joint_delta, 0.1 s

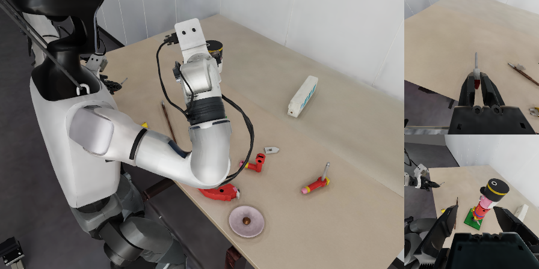R joints -63 -64 4 -32 85 69 14, 263 -22 261, 39 79 -47, 92 -34 18, 69. L joints 13 109 -75 -45 -69 -67 47, 164 296 60, 78 28 -56, 41 -91 11, 11. Camera -66 -547 624, 40 61 -69, 83 -56 0

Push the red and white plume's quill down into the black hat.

R500500500500500500500499 L512459497575696465581489
